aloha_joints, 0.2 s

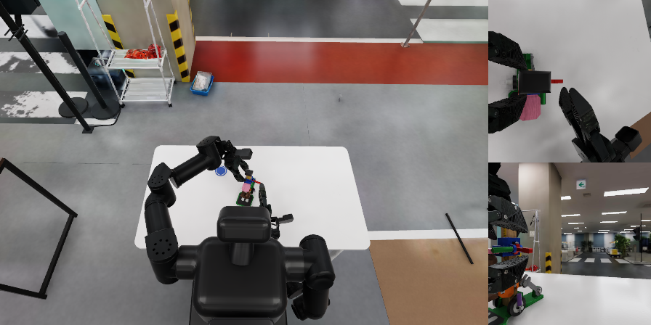R joints 18 -7 26 -104 -90 -19 10, 468 -89 141, 99 14 0, 0 0 -100, 39. L joints -75 23 -81 -73 17 25 -69, 512 -14 155, -13 -47 -87, -95 30 -1, 40. Camera -189 -4 1384, 54 0 -84, 1 -100 1
[-1.307, 0.402, -1.413, -1.270, 0.297, 0.429, -1.206, 0.43, 0.307, -0.126, 0.453, -1.816, -1.563, -0.336, 0.179, 0.41]

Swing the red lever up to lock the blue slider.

[-1.303, 0.398, -1.415, -1.266, 0.296, 0.427, -1.200, 0.42, 0.306, -0.126, 0.453, -1.816, -1.563, -0.336, 0.179, 0.41]
